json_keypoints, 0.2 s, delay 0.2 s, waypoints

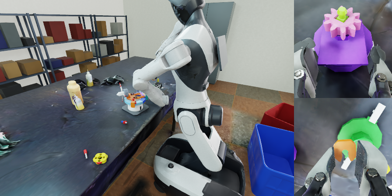R 443 -315 118, 23 11 -97, 44 -90 1, 26. L 299 -155 43, 54 -80 -25, -83 -56 0, 65. Camera -279 985 684, 46 -75 -47, -85 -53 0
{"right": {"points": [414.9, -328.0, 234.0, 432.6, -294.4, 117.8, 452.9, -336.0, 118.2]}, "left": {"points": [233.8, -58.6, 74.0, 263.8, -178.5, 43.4, 334.1, -130.8, 43.5]}}

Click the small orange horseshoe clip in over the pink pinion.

{"right": {"points": [386.6, -284.0, 242.5, 409.9, -261.5, 126.6, 419.1, -279.3, 126.7]}, "left": {"points": [234.3, -58.5, 74.1, 281.0, -167.1, 43.8, 317.4, -142.6, 43.8]}}
